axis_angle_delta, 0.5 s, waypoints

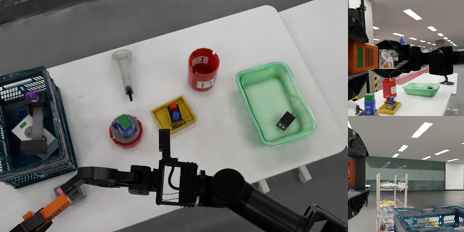R 377 112 292, 41 91 4, 3 3 -100, 50. L 311 225 297, 36 -93 -1, 5 3 -100, 48. Camera 129 -21 1166, 34 -12 -93, -34 -94 0

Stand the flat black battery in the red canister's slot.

right position: 0.6 -1.5 0.1; rotation: 0.25 -0.97 0.03 0.2; gripper: 0.9
left position: 0.0 0.0 0.0; rotation: 0.85 0.07 0.52 0.1; gripper: 0.4
